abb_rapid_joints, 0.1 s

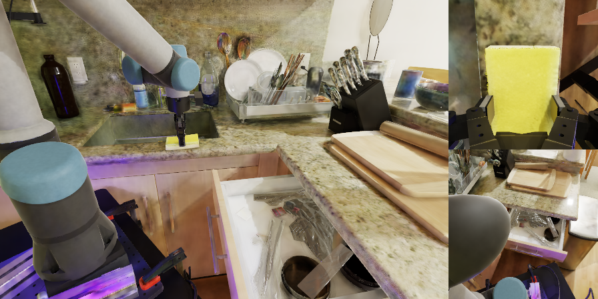R joints -175 -89 130 -131 -90 40, 391 169 183, 0 0 -100, -58 -82 0, 55. Camera -7 -453 513, 62 63 -46, 71 -70 0
MoveAbsJ [-175.0,-88.8,129.9,-131.2,-90.0,40.1], vmax, fine, tool0;
g_MoveTo 54.7;

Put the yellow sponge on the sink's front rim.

MoveAbsJ [-174.9,-89.0,129.6,-130.7,-90.0,40.4], vmax, fine, tool0;
g_MoveTo 80.7;
